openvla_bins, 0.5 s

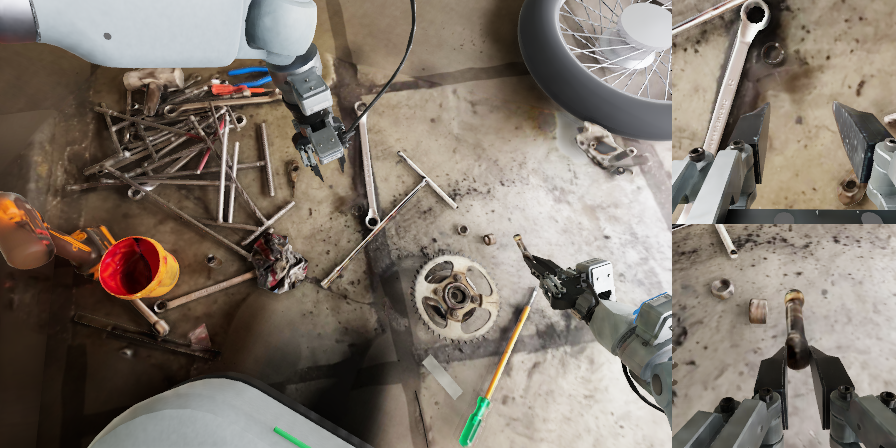R 389 72 653, -23 -47 85, 95 -31 9, 15. L -9 -101 653, 22 54 82, -90 43 -4, 41. Camera 704, 0 -30 -95

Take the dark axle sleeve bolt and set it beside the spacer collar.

137 139 155 128 132 142 0 95 108 147 148 127 168 106
